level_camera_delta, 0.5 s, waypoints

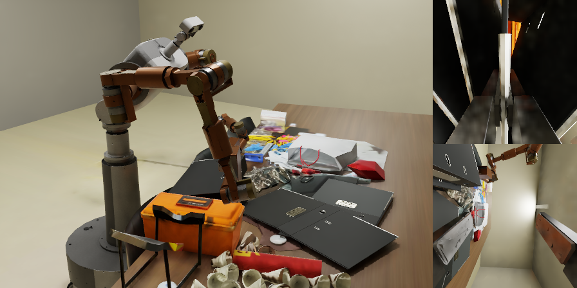R 72 591 1458, 16 0 99, -8 -100 2, 60. L 37 779 1822, -36 16 -92, -8 -99 -14, 2. Base. Camera 902, 0 34 94, 100 0 0

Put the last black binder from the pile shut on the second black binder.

R500500500500500500499 L499502502516506493515 B500500500
